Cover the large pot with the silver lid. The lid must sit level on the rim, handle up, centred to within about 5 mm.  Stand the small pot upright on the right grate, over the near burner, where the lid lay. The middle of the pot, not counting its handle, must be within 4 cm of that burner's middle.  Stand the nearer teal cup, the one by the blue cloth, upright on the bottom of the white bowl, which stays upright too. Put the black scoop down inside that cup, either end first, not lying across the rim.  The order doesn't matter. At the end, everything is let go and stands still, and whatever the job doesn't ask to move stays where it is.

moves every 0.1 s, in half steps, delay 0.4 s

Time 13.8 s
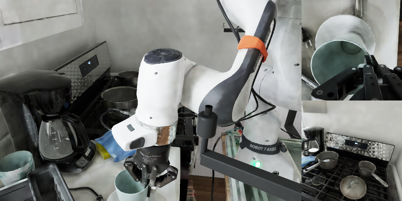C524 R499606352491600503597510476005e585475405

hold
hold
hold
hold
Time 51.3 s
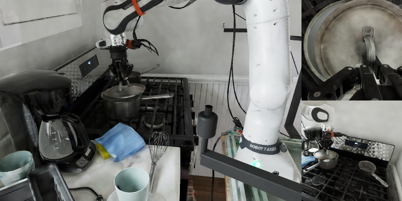C524 R470585489512599493583486446013e562485435

R518494491500494502490
R516494491
R510496492
R503498495
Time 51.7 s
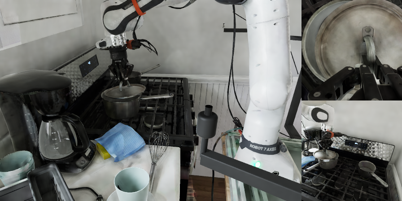C524 R471585489512599493584486448013e562485434

R496502497
R492504500
R489506502
R491504502
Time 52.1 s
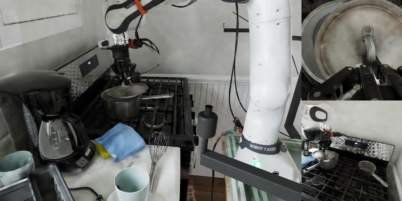C524 R474584488513599493585486450013e564484433

R491504502
R494502501
R494502501
R496502501
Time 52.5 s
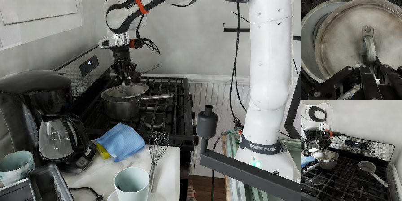C524 R474584488512599494585486450013e564483433

R496502501
R498502502
R492502509
R489502516
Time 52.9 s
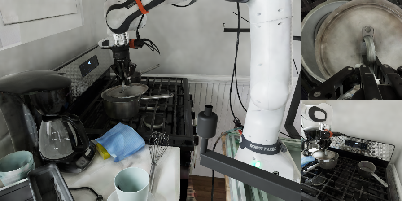C524 R473584488511599493585487450013e564483433

R479500522
R470500525
R469500524
R469502522
R474506517
R479508514
R485508511
